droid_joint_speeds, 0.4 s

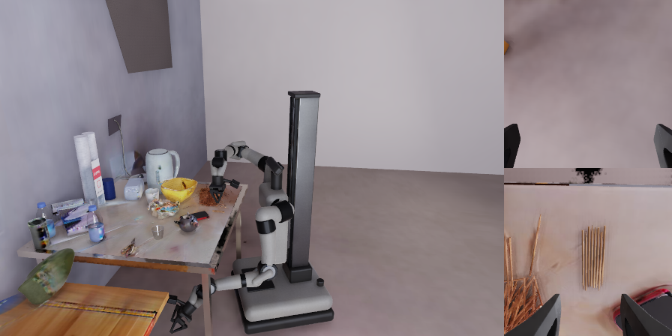R joints -91 59 -51 -131 17 -5 -98, 327 -26 68, 1 1 -100, 33 95 1, 39. L joints 5 14 -1 -97 0 40 1, 589 276 -406, 73 14 -67, -2 -98 -22, 89. Torso joints 120. Base. Camera 492 1581 825, -19 -92 -34, -98 21 0

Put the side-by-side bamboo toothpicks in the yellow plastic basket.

[-0.05, 0.00, -0.19, 0.01, -0.03, -0.03, 0.09, 0.57, 0.00, 0.00, 0.00, 0.00, 0.00, 0.00, 0.00, 0.01, 0.000, 0.001, 0.001, 0.000]
